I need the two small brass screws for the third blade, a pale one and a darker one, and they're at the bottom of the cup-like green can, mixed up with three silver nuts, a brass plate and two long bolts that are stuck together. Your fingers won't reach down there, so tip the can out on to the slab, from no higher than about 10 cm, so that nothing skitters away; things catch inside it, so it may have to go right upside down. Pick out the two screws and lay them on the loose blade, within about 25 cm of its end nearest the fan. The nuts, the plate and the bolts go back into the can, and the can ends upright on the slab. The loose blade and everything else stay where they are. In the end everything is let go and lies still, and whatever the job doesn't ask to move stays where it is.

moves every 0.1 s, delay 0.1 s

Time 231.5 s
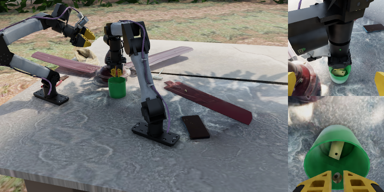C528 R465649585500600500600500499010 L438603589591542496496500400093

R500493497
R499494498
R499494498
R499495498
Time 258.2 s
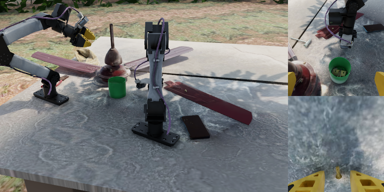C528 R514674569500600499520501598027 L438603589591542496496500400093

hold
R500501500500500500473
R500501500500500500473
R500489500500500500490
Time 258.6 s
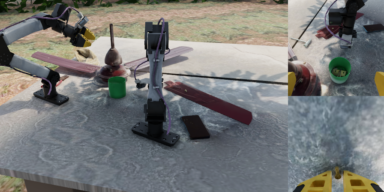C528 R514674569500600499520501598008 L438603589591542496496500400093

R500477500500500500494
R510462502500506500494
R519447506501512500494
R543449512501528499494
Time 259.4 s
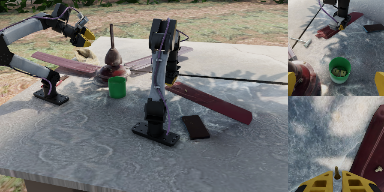C528 R539659579501600503563497577006 L438603589591542496496500400093

R568507512496554502494
R556512511497547502494
R545518510498540501494
R523522503498526501494
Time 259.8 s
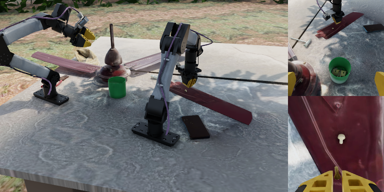C528 R559664583501600501590499543006 L438603589591542496496500400093

R508523501498515501494
R502516503500508500494
R501513504501505499494
R500510504501504499494
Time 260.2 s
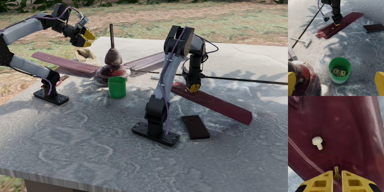C528 R563671583499600498596502529006 L438603589591542496496500400093

R500506503501503499494
R500503503
R500502503
R500501502
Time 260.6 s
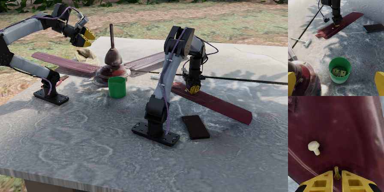C528 R563673583499600499596501527006 L438603589591542496496500400093

R499501502
R499501502
hold
hold
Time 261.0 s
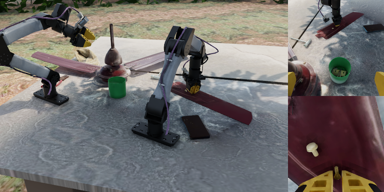C528 R563673583500600499597501526006 L438603589591542496496500400093

hold
R500500500500500500518
R501500500500500500518
R501500500500500500514
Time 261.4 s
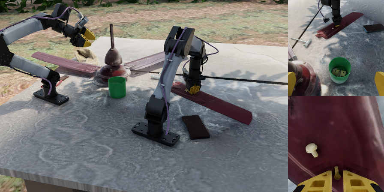C528 R563673583500600499597501525016 L438603589591542496496500400093

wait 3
R500486500
R500473500
R500453499502499500500
R500436497504499501500
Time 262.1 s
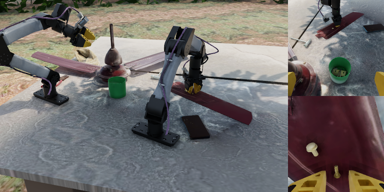C528 R564672584499600499597501525023 L438603589591542496496500400093

R500423489512499503514
R499413482521499505514
R502406476529499507520
R501409474532499508513
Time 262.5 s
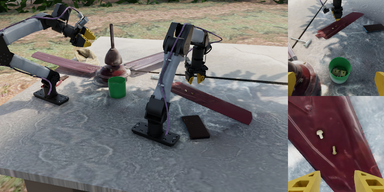C528 R565655583497599511597500524040 L438603589591542496496500400093

R495428480528497508513
R490445486523495508507
R486466493515494506500
R486478496509494504500
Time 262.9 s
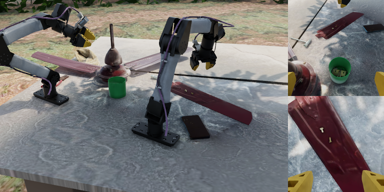C528 R569635577493593536598499521055 L438603589591542496496500400093

R487484497506495502500
R490484496505497501500
R491484495504497500500
R492483495504498500500
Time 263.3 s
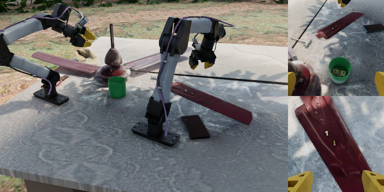C528 R567634577489592538597502524055 L438603589591542496496500400093

R494484496504498500500
R496489497
R499496498
hold
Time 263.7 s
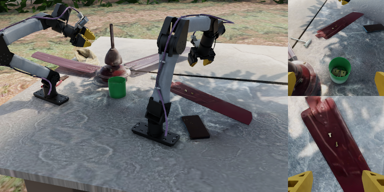C528 R566630576488590542597501526055 L438603589591542496496500400093

R500502500
R501502500
R501502500
R501502500
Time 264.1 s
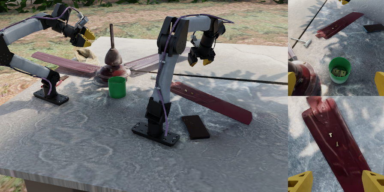C528 R565629576488590542597501526055 L438603589591542496496500400093

R501502500
R501502500
R501502501
R501502501
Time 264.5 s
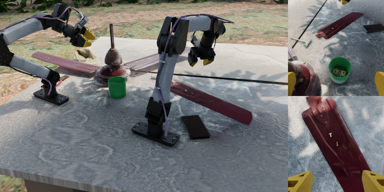C528 R565629576488590542597501526055 L438603589591542496496500400093

R500502501
hold
hold
hold
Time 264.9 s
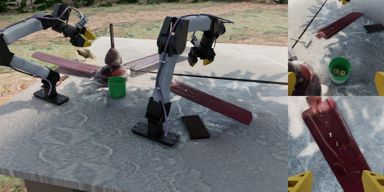C528 R565629576488590542597501526055 L438603589591542496496500400093

hold
R500502500
done
